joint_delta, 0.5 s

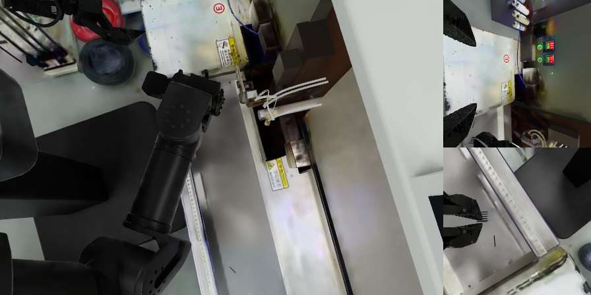R joints -19 -16 56 -90 68 3 84, 312 -25 21, 0 0 -100, 63 77 0, 7. L joints 60 9 5 -145 5 25 -5, 268 219 179, 81 -14 -57, -17 -99 1, 95. Camera 280 -243 887, 6 15 -99, 94 -34 0

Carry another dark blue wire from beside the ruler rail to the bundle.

R578355425343461529514508
